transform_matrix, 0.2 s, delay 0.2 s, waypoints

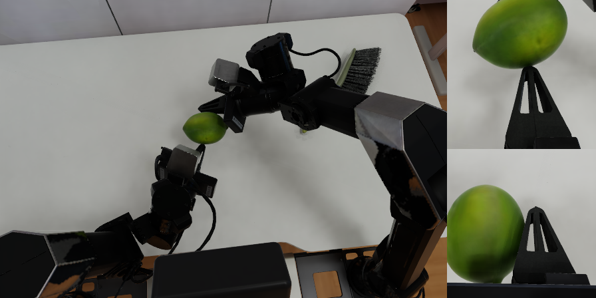R 357 -1 118, 18 85 -50, 97 -24 -6, 0. L 273 14 105, 85 -42 -32, -45 -89 -3, 0. Camera 66 -7 673, 34 -4 -94, -11 -99 0
right matrix: 0.175 0.968 0.178 0.357 0.472 -0.242 0.848 -0.001 0.864 -0.065 -0.499 0.118; gripper: 0.000
left matrix: 0.277 -0.448 0.850 0.273 -0.166 -0.894 -0.417 0.014 0.946 -0.026 -0.322 0.105; gripper: 0.000

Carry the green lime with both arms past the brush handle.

right matrix: 0.245 0.921 0.303 0.352 0.439 -0.384 0.812 -0.042 0.864 -0.066 -0.498 0.160
left matrix: 0.225 -0.578 0.784 0.281 -0.159 -0.816 -0.556 -0.014 0.961 0.000 -0.276 0.161
